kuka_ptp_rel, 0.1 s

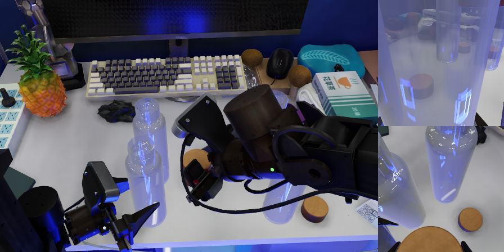R joints 44 89 64 -17 0 -2, 315 5 175, 52 52 -67, 72 -70 1, 49. L joints -10 118 24 86 54 8, 324 101 80, 42 -90 -8, -90 -43 1, 63. Camera -25 56 625, 69 -8 -72, -11 -99 0

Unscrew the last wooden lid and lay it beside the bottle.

R: PTP_REL {A1 0.29, A2 1.02, A3 -2.43, A4 3.47, A5 0.84, A6 0.94}
R: GRIP(8.2)
L: GRIP(21.9)
